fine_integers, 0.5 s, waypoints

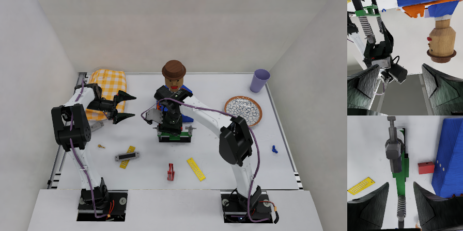R 297 0 107, 0 25 -97, 100 -1 0, 47. L 383 194 169, 6 -92 -40, 99 0 14, 84. Camera -139 -17 935, 53 2 -85, 1 -100 -2
29673,47,10703,-20942,-20721,-2665,4673,38319,19410,16920,15414,14072,-8549,8356

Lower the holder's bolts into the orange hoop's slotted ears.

29376,731,8665,-20879,-20779,-2704,4786,38312,19414,16895,15437,14087,-8542,8434
